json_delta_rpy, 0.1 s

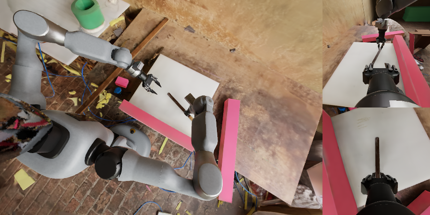R 417 -415 107, 6 15 -99, 91 -41 -1, 22. L 436 -190 232, 0 -71 -71, -100 0 0, 55. Camera 140 -359 1072, 23 12 -97, 44 -90 0

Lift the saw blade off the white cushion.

{"right": {"position": {"x": 2.0, "y": 13.0, "z": 15.1}, "rotation": {"roll": -0.4, "pitch": -0.3, "yaw": 3.1}, "grip": 0.00}}
